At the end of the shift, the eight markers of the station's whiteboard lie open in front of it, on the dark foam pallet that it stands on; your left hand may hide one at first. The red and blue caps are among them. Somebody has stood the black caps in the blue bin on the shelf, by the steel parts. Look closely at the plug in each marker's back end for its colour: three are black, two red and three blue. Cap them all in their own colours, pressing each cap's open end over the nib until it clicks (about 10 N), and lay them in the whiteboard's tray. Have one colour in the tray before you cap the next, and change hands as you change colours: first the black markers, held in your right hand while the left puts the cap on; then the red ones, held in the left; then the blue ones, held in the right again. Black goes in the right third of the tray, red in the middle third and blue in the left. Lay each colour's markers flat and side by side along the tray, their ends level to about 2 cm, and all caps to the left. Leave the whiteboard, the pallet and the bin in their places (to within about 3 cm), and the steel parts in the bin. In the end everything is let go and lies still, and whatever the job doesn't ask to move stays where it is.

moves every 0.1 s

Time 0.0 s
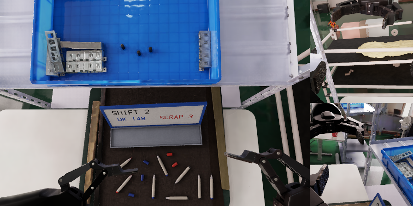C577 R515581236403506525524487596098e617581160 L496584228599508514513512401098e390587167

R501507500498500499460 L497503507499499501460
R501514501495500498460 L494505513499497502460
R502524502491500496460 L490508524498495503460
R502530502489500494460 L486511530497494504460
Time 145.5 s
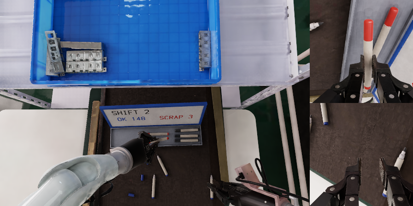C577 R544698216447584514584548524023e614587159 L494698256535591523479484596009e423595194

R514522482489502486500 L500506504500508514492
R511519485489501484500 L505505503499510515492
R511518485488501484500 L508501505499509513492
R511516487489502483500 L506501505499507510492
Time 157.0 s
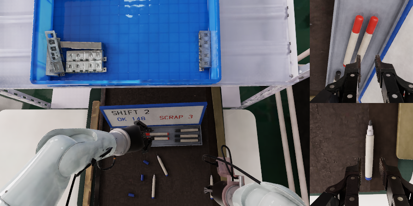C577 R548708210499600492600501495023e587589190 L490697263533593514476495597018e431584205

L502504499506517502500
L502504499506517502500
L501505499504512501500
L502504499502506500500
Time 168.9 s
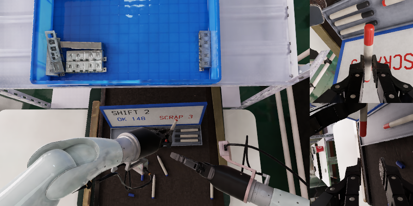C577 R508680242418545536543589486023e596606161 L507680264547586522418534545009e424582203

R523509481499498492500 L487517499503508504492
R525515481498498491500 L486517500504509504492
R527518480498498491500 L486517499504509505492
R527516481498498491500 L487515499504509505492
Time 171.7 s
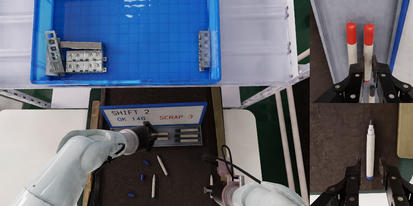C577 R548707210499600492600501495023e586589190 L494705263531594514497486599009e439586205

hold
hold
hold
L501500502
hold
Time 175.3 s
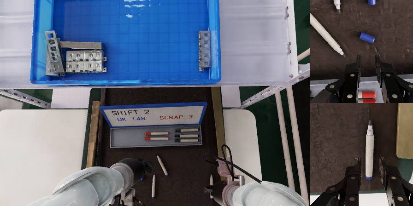C577 R548707211499600492600501494023e586588191 L480701236516598509402514513018e424588199

L501502495496482500500
L503502496497482500500
L501503497497481500500
L502504496497482500500
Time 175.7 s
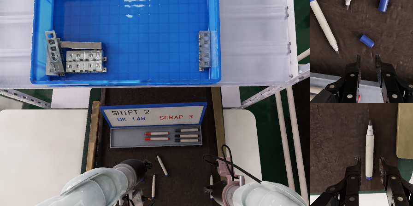C577 R548707211499600492600501494023e586588191 L480702235513599509402514484018e427590199

L502504497497481500500
L501504498497481501500
L502504498497481501500e509499504
L502503498498481500500e508498504
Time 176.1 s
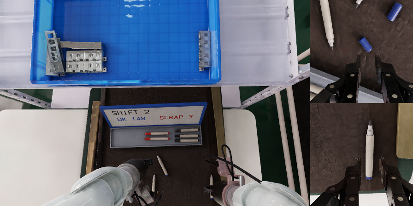C577 R548707211499600492600501494023e586588191 L480704234510599508411512456018e430591200

L502502500498482500500
L501502501498482501500
L502503500498481501500
L503503499498481500500
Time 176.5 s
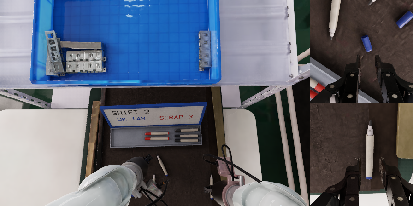C577 R548707211499600492600501494023e586588191 L480705235507599508427510433018e434592201

L502504498498481500500
L501504498498481501500
L502504498498481501500e510496506
L503503498498487500500e507493506
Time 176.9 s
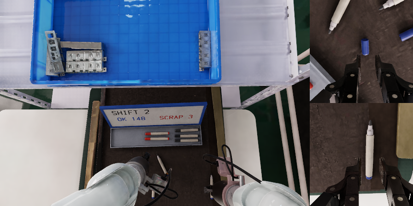C577 R548707211499600492600501494023e586588191 L480706234504600507446508416018e437592201

L502501502500494500500
L501500503500497500500
hold
hold
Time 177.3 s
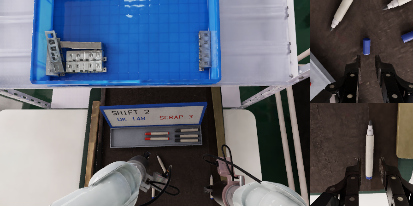C577 R548707211499600492600501494023e586588191 L480707234503600506451507413018e438592202

L502499500
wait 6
R500504500 L500504500500500500506
R500508500 L500508500500501500506
R499511498 L499512500
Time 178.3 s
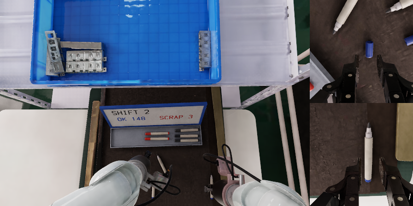C577 R549709211499600492600500494023e586589190 L481708235504600506450508414023e438592202

R499511497 L498512499
R499510498 L498511499
R498509499 L498510499
R498509498 L498510499
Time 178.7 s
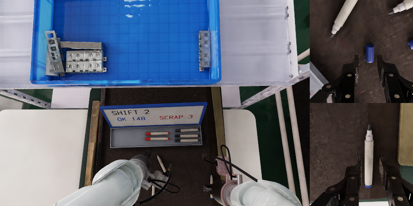C577 R549712211499600492600500494023e585591190 L481712235504600506450508414023e439593201

R498509498 L498509499
R499508498e496501502 L498509499
R499505499e497499502 L498506499
R499501500 L498504498
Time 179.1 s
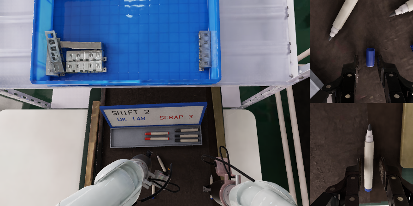C577 R549715210499600491600500494023e585591190 L481714235504600506450507414023e440594200

R498500502 L498502499
L497502499e499497502
L497502499
R498500500 L497500501
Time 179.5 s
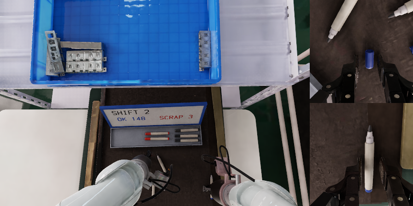C577 R549715210499600492600500494023e585591190 L482714235504600506450507414024e440594201

L497501500
L496501500
L497501499
hold
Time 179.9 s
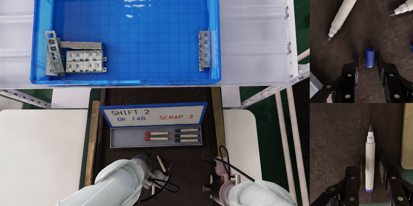C577 R549715210499600492600500494023e584591190 L481714235504600506450507414024e440594201

hold
hold
R500500500500499499477 L499500500500500500476
R500500500500500499477 L499501500500500500476
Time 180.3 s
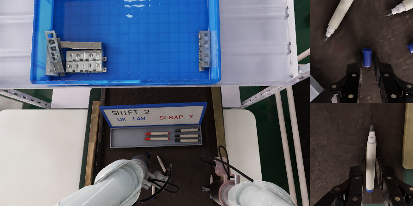C577 R548715210499600492600500495012e584591190 L480714234503600506450507413012e440594201

R500500500500500500486 L501500502501500500486
R502500501500500500491 L502499501501500500491
R501494500500500500491 L502492501501501500491
R499487500500500500491 L502484501500501500491
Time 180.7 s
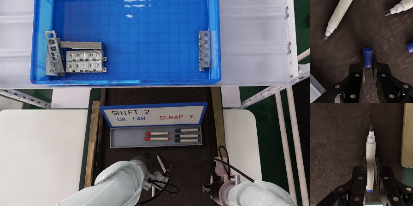C577 R548714210500600492600500495009e585590190 L480713234503600506450507414009e439593201

R492474502499499504491 L502473504501506496491
R486465504498498507491 L505467506501511492491
R475466507498498510491 L502467509502513490491
R465471507497498511491 L503468513503514489491
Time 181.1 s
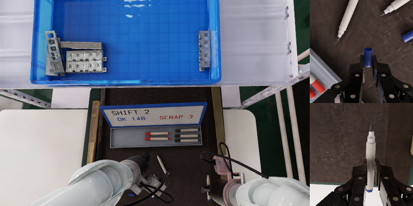C577 R541701212489599489599511498009e588585192 L483702234515599505437513423009e429588202

R460474507497498512491 L505469514504514488491
R458474509497498512491 L505470515504513489491
R459474508497498512491e492488511 L505470515505513489491
R459473508498498512491e492487511 L507470515506513489491
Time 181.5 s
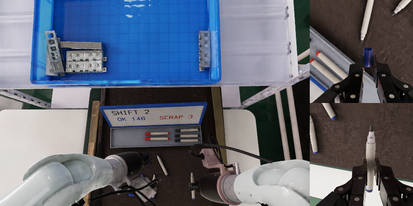C577 R526692215475596485597526500010e585581196 L486692238530595504426526438009e420584200

R460473509498498512491 L505471514506512489491
R460473508498498512491 L506471514506512489491
R460473508498498512491 L505471514507512489491
R460475506498497512491 L506471514507512489491
